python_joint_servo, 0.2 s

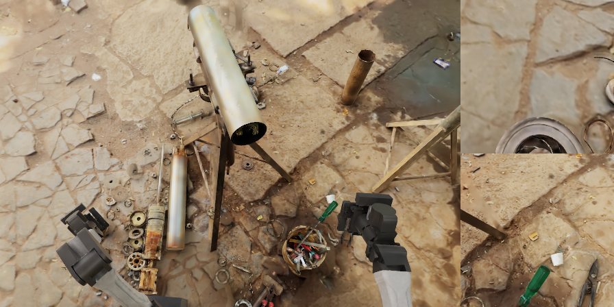R joints 0 72 71 -41 -1 0, 334 -304 415, 74 3 -67, 2 -100 -2, 73. L joints 49 130 62 17 0 0, 304 655 90, 42 48 -77, 75 -66 0, 64. Camera 39 75 1387, 46 3 -89, 7 -100 1
right.servo_j([0.007, 1.254, 1.236, -0.722, -0.016, 0.008])
right.gripper.move(0.073)
left.servo_j([0.847, 2.264, 1.090, 0.296, 0.003, -0.004])
left.gripper.move(0.064)

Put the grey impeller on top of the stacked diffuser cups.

left.gripper.move(0.074)
